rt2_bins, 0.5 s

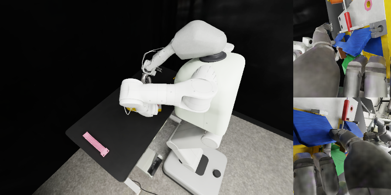R 416 -77 98, -67 16 -72, -73 -29 62, 5, tips -39 -89 191, -39 -100 192, -24 -79 96, -4 -83 91, 16 -88 80. L 331 32 96, -13 -84 -52, 75 26 -61, 92, tips -57 44 199, -58 153 198, -25 76 100, -5 79 94, 14 83 85. Camera -22 656 935, 36 -57 -74, -84 -54 0

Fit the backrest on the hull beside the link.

0 128 128 123 131 131 129 255 128 128 128 128 128 128 128 128 128 128 128 128 128 128 128 128 128 128 128 128 128 0 128 128 128 128 128 128 128 128 128 128 128 128 128 128 128
